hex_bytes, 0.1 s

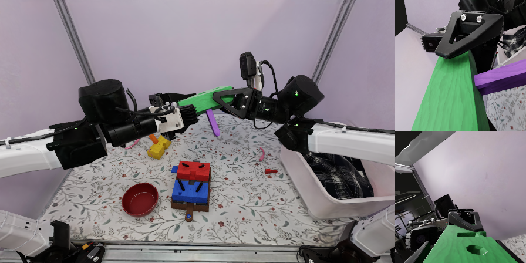R 36 212 378, -95 -31 -7, -21 44 88, 73. L -11 236 379, 86 -3 51, 26 88 -39, 44. Camera 649, 0 64 77, 100 1 0

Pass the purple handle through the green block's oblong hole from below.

7FC8007E480080080037380280B802800800800FFF
